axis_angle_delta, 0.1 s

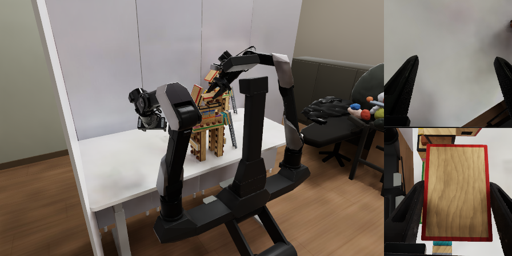R 240 1 304, 6 78 -63, 100 -9 -1, 63. L 243 287 189, 60 -36 -71, -52 -86 0, 82. Camera -638 602 613, 79 -45 -41, -49 -87 0

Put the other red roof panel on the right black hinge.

right position: -0.1 -0.1 0.4; rotation: 0.70 -0.69 0.19 0.9; gripper: 2.3
left position: 0.0 0.0 0.0; gripper: 8.3
